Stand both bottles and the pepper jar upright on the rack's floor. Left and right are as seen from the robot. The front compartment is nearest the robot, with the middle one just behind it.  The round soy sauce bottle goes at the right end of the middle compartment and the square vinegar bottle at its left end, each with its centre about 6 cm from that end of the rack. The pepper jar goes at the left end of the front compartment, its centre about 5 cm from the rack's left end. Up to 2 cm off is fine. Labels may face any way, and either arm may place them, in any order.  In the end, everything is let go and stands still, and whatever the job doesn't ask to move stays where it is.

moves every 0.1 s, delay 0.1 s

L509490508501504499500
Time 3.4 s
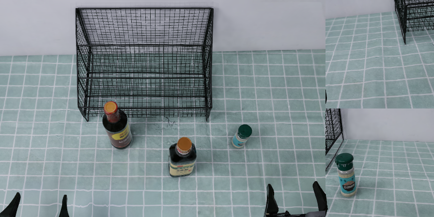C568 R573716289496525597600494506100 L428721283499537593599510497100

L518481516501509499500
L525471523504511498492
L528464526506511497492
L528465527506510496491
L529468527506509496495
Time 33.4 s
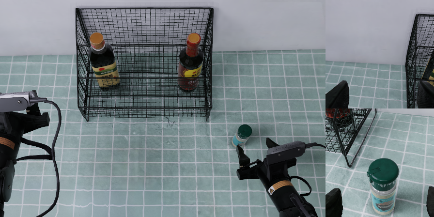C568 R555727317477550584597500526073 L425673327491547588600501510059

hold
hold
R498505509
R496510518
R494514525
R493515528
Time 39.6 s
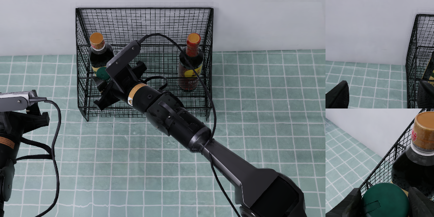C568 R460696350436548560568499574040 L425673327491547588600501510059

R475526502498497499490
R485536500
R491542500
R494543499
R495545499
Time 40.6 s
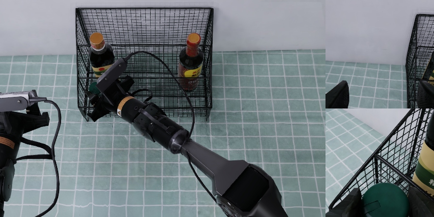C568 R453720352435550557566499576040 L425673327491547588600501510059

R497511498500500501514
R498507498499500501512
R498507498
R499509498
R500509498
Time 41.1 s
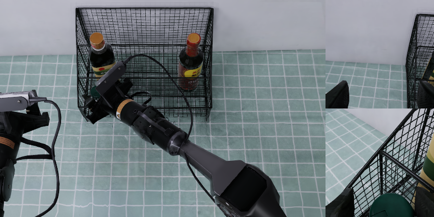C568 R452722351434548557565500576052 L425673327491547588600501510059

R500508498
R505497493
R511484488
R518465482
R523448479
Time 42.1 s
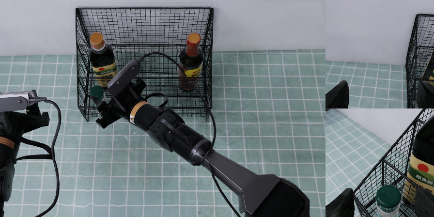C568 R461704342433548557565500576052 L425673327491547588600501510059

R503500498
R502498498
R502498498
R502497499
R501497499
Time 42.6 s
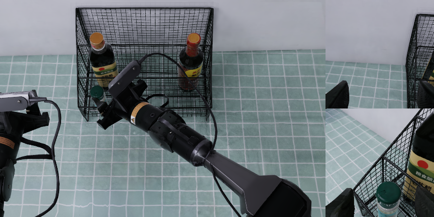C568 R462705342434549556565500576052 L425673327491547588600501510059

R501498500
hold
hold
hold
hold
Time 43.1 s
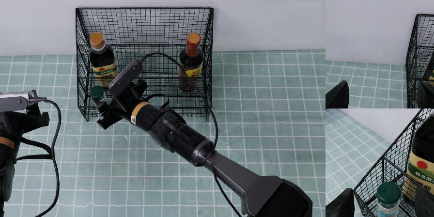C568 R462704341434549556565500576052 L425673327491547588600501510059

hold
hold
hold
hold
hold
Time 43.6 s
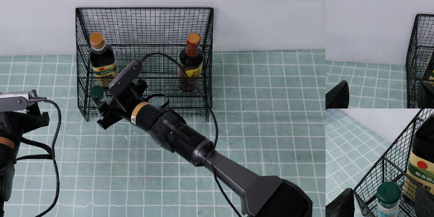C568 R462704341434549556565500576052 L425673327491547588600501510059

hold
hold
hold
hold
hold
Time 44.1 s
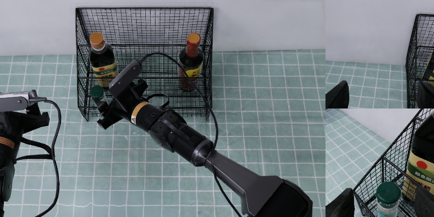C568 R462704342434549556565500576052 L425673327491547588600501510059

done
